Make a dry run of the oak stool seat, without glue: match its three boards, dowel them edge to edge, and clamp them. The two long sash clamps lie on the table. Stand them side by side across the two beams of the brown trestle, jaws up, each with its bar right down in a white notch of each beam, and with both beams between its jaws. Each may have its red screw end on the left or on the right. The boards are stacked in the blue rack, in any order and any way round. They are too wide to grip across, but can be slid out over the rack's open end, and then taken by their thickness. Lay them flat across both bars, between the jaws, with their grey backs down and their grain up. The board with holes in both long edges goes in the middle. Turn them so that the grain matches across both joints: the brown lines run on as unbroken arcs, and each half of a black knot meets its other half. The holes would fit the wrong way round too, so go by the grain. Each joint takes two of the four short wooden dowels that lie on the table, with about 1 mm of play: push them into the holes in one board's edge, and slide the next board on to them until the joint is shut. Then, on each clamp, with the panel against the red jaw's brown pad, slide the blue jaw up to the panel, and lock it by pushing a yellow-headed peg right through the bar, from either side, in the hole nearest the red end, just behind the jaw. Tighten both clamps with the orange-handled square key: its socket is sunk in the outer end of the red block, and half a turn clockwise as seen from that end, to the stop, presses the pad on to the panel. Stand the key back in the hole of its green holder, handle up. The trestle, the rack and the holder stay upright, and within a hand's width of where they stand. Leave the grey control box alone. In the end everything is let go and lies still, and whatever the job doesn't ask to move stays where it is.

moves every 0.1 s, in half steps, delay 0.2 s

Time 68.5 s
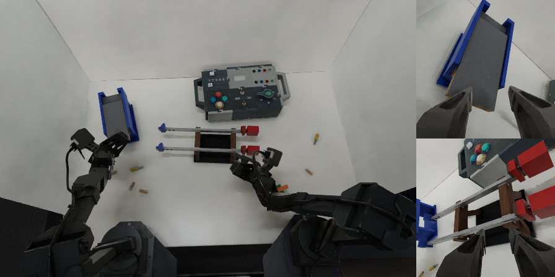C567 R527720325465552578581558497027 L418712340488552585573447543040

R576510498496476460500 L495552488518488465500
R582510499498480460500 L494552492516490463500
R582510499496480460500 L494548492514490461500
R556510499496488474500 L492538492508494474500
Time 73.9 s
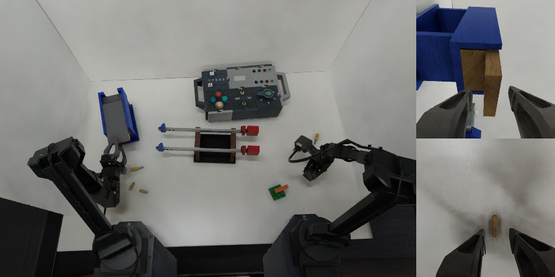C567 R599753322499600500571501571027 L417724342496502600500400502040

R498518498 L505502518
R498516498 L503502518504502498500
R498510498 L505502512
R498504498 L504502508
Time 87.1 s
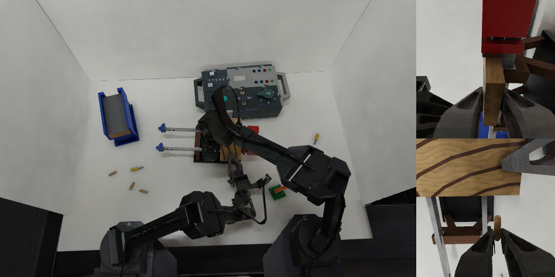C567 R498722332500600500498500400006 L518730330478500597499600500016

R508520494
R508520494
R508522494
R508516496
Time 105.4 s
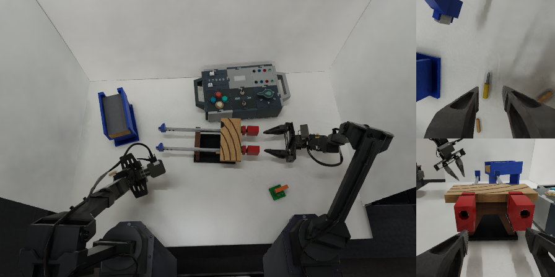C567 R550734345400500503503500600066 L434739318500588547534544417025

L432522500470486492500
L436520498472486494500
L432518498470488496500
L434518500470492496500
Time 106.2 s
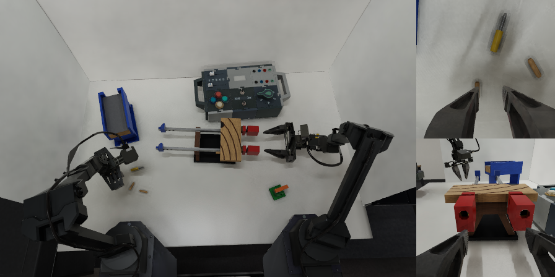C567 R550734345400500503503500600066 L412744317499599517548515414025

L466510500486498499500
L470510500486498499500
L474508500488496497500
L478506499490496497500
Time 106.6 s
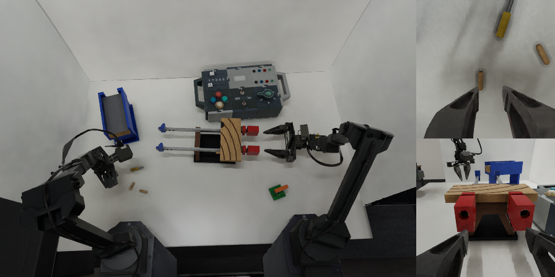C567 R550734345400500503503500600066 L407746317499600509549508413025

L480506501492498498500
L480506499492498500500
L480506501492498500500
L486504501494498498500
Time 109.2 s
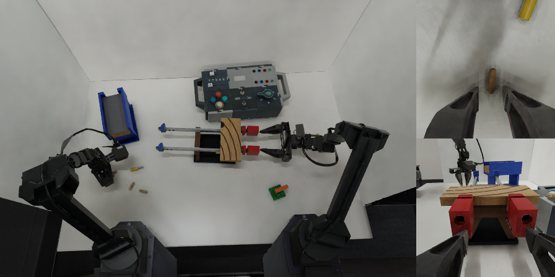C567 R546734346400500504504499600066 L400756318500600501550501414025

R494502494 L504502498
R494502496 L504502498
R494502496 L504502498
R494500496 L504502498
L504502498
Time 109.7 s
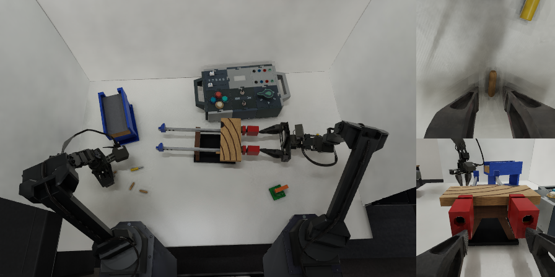C567 R546734346400500504504499600066 L400757318500600501550501414025

L504502498
L504502498
L504502498
L506502498
L506502498
L506500498
L506500498
L506500498500502500476
L504500500500502500476
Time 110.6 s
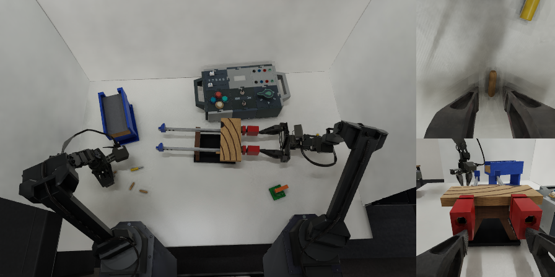C567 R545734346400500504504500600066 L400757318500600501550501414025

L504500498498502500489
L504500498498502500495
L504500498498500500495
L504500500500500500495
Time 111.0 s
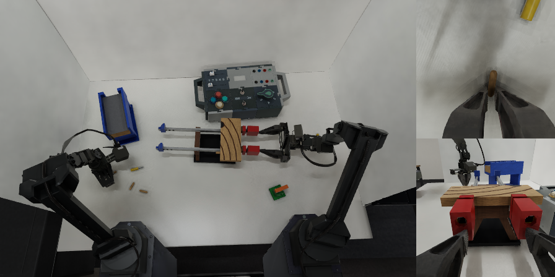C567 R545734346400500504504500600066 L400757318499600501550501413006

L510460503500502498495
L514422505500504498495
L523392509500508500495
L533386514502510500495
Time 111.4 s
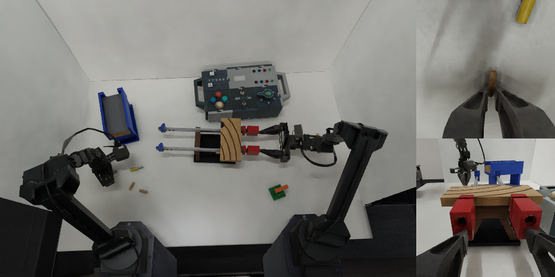C567 R545734346400500504504500600066 L402751318500600500549500413006

L541382522502514502495
L543380527502514502495
L548388529502514500495
L552396533502514500495
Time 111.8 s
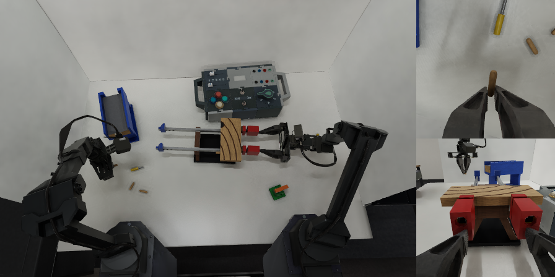C567 R545734346400500504504500600066 L409734320500600499542499409006

L560426536504514500495
L568452538504512500495
L562468538504510500495
L562480538504510500495
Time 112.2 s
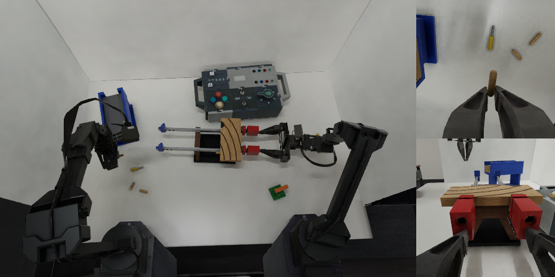C567 R545734346400500504504500600066 L419719324500600499534499406006

L566490540502508500495
L572494542502510500495
L546494531502506502495
L546494531502506500495
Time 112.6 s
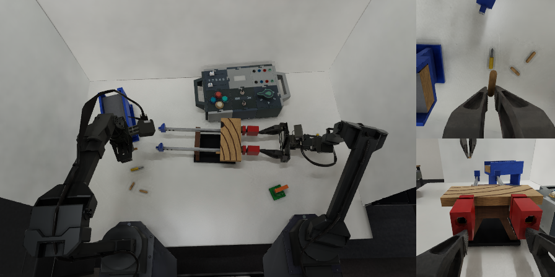C567 R545734346400500504504500600066 L433716330501600500527499404006

L554496535502506500495
L572496542504508500495
L552496531504506500495
L550494533504508500495
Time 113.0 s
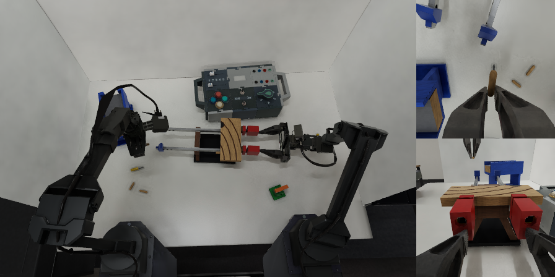C567 R545734346400500504504500600066 L442716334500600499523499403006

L556494537502506500495
L572492542502508500495
L552492531504506500495
L550494533504506498495
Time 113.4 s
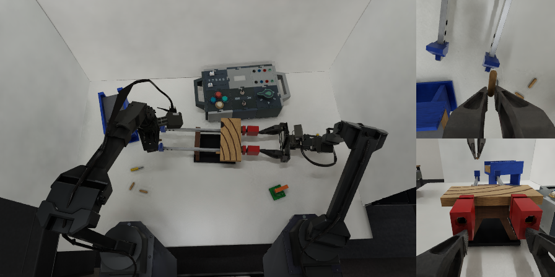C567 R545734346400500504504500600066 L454717339500600499517499401006

L558492539504506498495
L572492544504508498495
L554492531504506498495
L554492531504506498495
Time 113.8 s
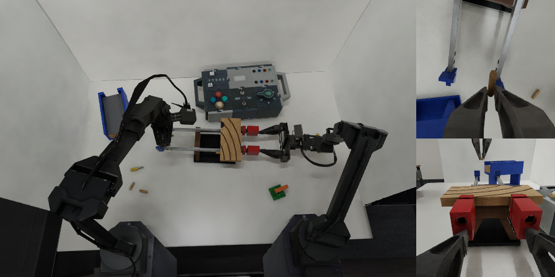C567 R545735346400500504504500600066 L462717343500600500513500401006

L560492538504506498495
L574492542504508498495
L554492531502506498495
L554496531502506498495
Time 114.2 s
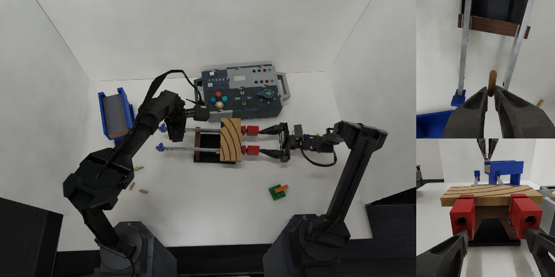C567 R545735346400500504504500600066 L474717348500600500507500400006

L562498538504506498495
L574498542504508498495
L554494531504506498495
L549500527504504498495
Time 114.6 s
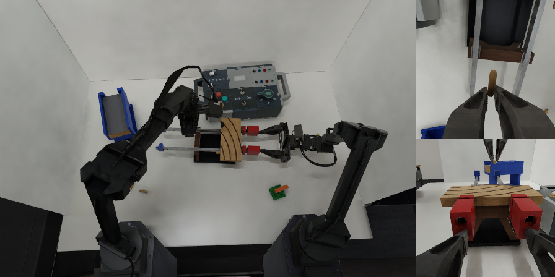C567 R545735346400500504504500600066 L483719352500600499503499400006

L544506529504504498495
L548508529504504498495
L543502525506504496495
L533504520506502496495
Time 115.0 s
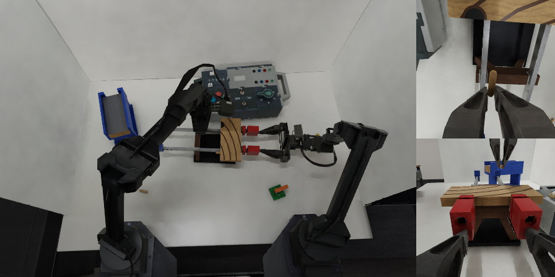C567 R545735346400500504504500600066 L493722355499600499498499400006

L523504517
L519502515
L519498515
L519498515
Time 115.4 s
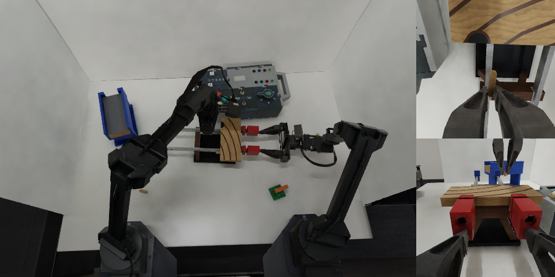C567 R545735346400500504504500600066 L497725356499600499497499400006

L517498515
L517496515
L513496517
L509492515
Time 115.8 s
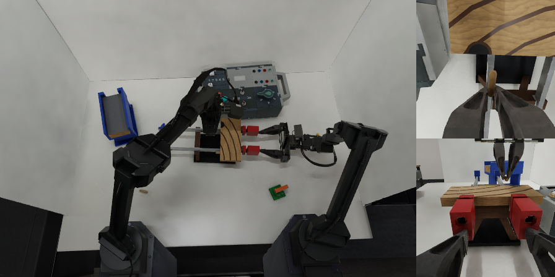C567 R545735346400500504504500600066 L499728356499600499497499400006

L507488514
L507484514
L505484514
L503488510
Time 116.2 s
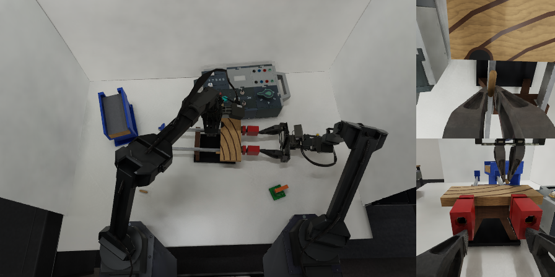C567 R545735346400500504504500600066 L500728357500600499497499400006

L502490506
L500492506
L500494504
L500494502
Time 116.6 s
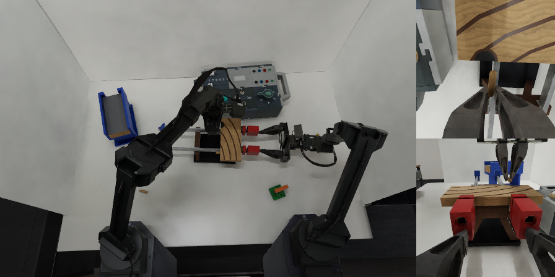C567 R545735346400500504504500600066 L501727358500600501497501400006

L498496502
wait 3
L500506504
L500514506
L500516508
L504522506
L504526506
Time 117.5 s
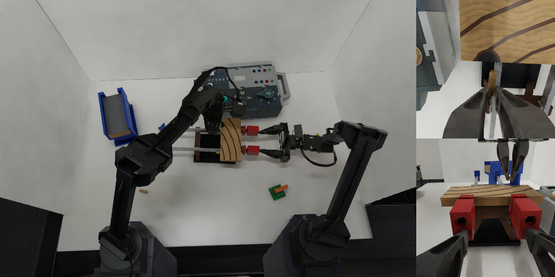C567 R545735346400500504504500600066 L501727359501600502497502400006

L502524502
L504520500
L506516500
L504516500
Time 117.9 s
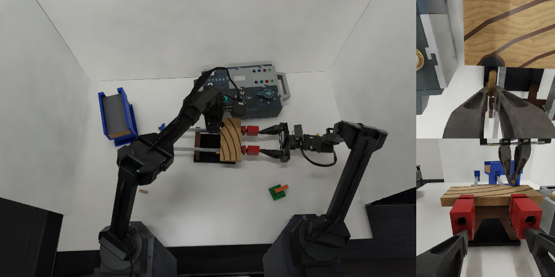C567 R545735346400500504504500600066 L502728360501600502497502400006

L504516498
L504516496
L502514496
L504514496
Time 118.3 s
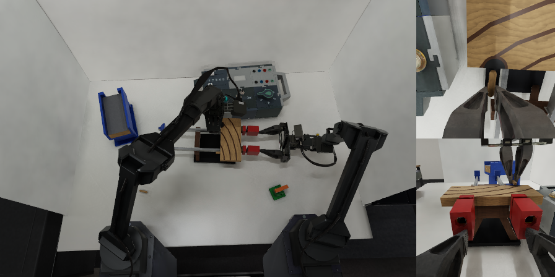C567 R545735346400500504504500600066 L502729360501600503498503400006

L506514496
L508510494
L510508495
L508508494
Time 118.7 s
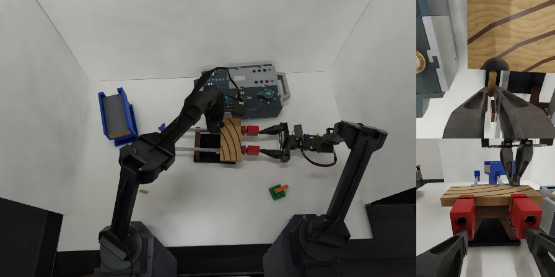C567 R545735346400500504504500600066 L503729361501600502498502400006

L506508494
L506510494
L506510496
L506508496
L504508494
L504506494
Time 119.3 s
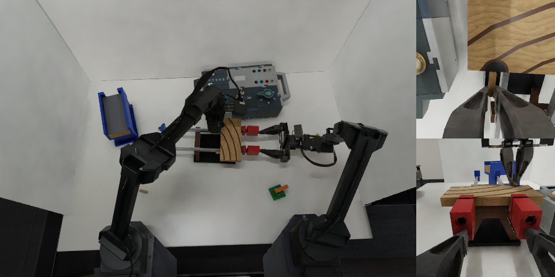C567 R545735346400500504504500600066 L503730361501600502498502400006

L504504494
L504504496
L504504496
L504502496
L504500496
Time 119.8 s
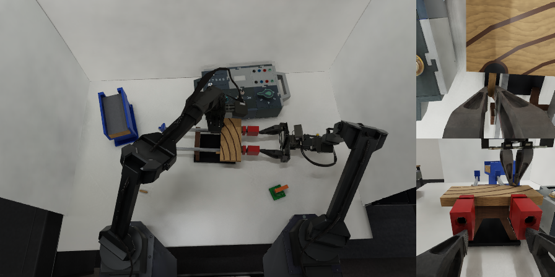C567 R545735346400500504504500600066 L503730360501600502498502400006

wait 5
L500502498
L500502496498504500495
L498504494
L500504494
L500506494
L502504494
L502504494
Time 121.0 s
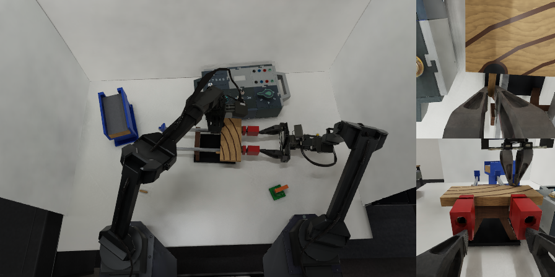C567 R545735346400500504504500600066 L503731360501600502497502400006

L502504494
L504504494
L506504494
L508504494
L502498502
L491498512
L485498515
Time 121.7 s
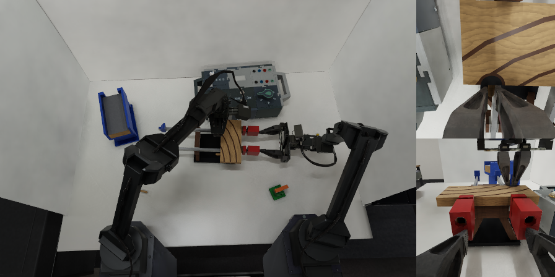C567 R545735346400500504504500600066 L507731358501600500495500400006

L485498513
L485498513
L485498513
L485498513
L487498513
L489498509
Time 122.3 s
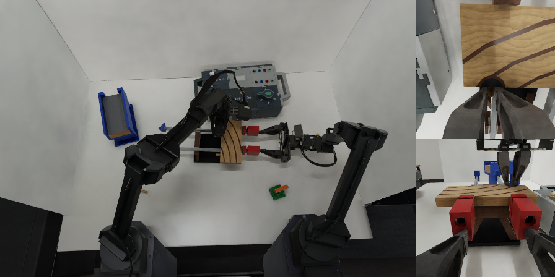C567 R545735346400500504504500600066 L507731358501600500495500400006

L489498509
L492500506
L496498502
hold
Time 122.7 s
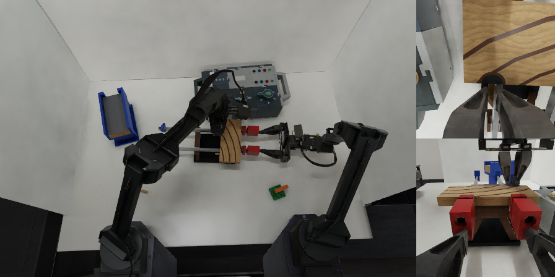C567 R545735346400500504504500600066 L505731359501600501496501400006

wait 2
L504500500502502500495
L508500498
L514500497500504500495
L516500495
L514500495
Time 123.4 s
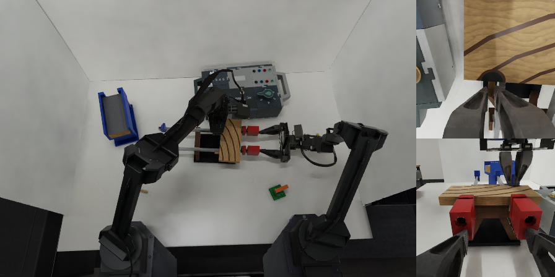C567 R545735346400500504504500600066 L505731360500600501496501400006

L514500493
L512500493
L514500493
L514500493
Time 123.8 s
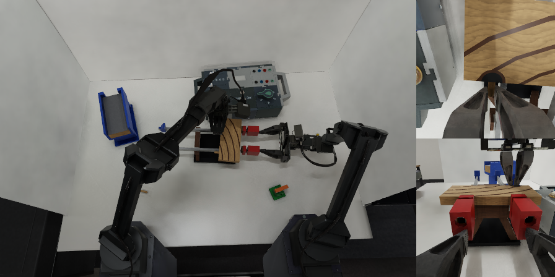C567 R545735346400500504504500600066 L506731360500600501496501400006

L510500495
L506502494
L502500498
hold
hold
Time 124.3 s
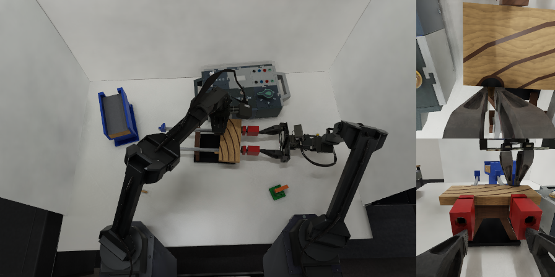C567 R545735345400500504504500600066 L507731359501600501495501400006

L502500498500502500514
L502500498500502500511
L502500498500500500508
hold
L496500504
hold
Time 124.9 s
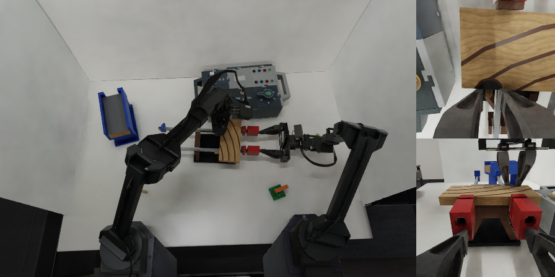C567 R545735345400500504504500600066 L508731359501600501494501400016

L490478503500496500500
L482454505502494500500
L463446512504482496525
L445444521506472494525
L420462525506462494513
L410478525506456494500
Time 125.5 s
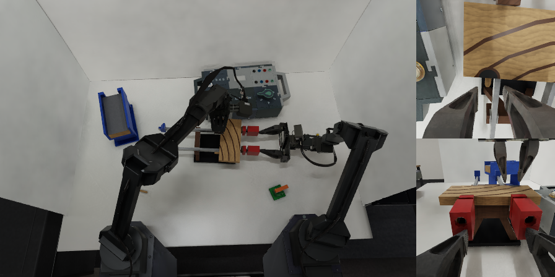C567 R545735345400500504504500600066 L504725360502600502501502400039

L437486514504470496500
L439488512504470496500
L431488512504464496500
L447490509504474496500
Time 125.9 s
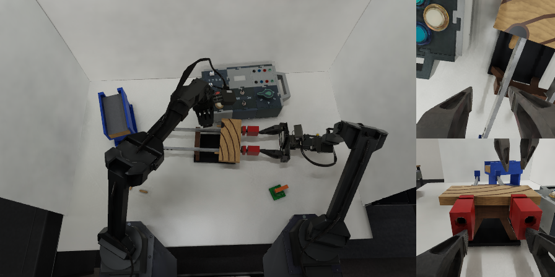C567 R545735345400500504504500600066 L492722363503600506522505402040

L433490514506470496500
L427490514506464494500
L443490509504472496500
L435488514504470496500
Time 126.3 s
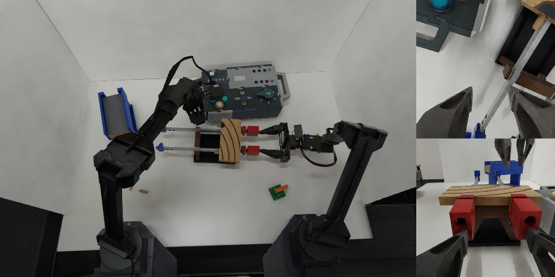C567 R545735345400500504504500600066 L483721365504599510540507408040

L429490514504464496500
L445492509504472496500
L435490512504470496500
L427492512504464496500
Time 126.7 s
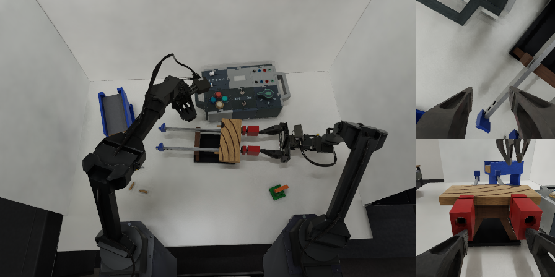C567 R545735345400500504504500600066 L474720368505599513554508416040

L445492509504472496500
L435492510504470496500
L427492512504464496500
L446492507504472496500
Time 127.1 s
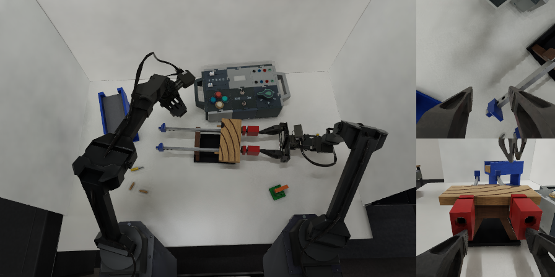C567 R545735345400500504504500600066 L463718371504599517569509428040

L433492510504470496500
L429490514504464494500
L443492509504474496500
L435492510504470496500
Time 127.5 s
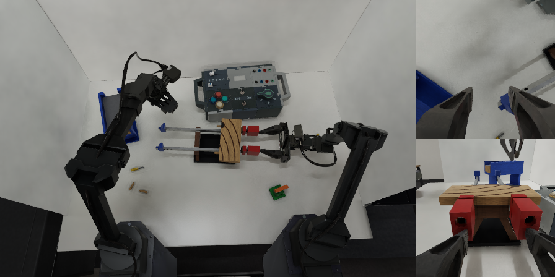C567 R545735345400500504504500600066 L455717373504598519580509441040

L429490512504464496500
L445494509504472496500
L435490512506470496500
L427488516506464496500
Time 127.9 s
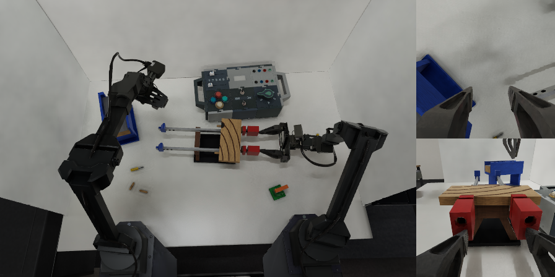C567 R545735345400500504504500600066 L443716375502597522591508459040

L443488511504472496500
L433486516506470496500
L427484520508464496500
L443488515506472498500
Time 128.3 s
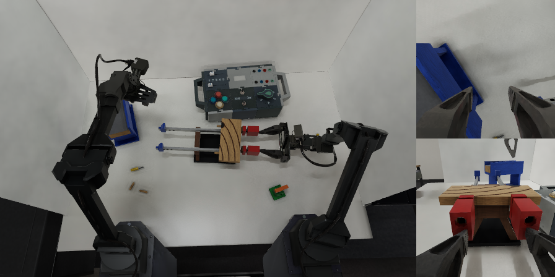C567 R545735345400500504504500600066 L434715377500597524597506475040

L433492516506470498500
L427492520506464496500
L443496515504474498500
L439496512504474498500
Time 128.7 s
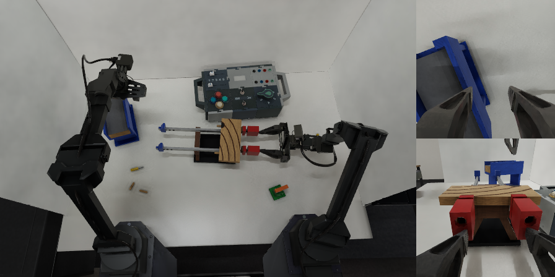C567 R545735345400500504504500600066 L425713380498596528600504495040

L441498515504472498500
L441496515504472496500
L455498509502482498500
L460500506502484498500
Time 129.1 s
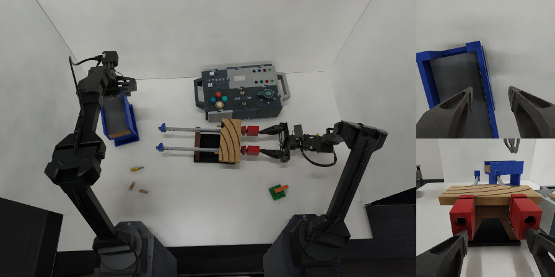C567 R545735345400500504504500600066 L417712382495595530600502508040

L466498506502484500500
L466498506502484500500
L466500506500486500500
L468502504500488498500
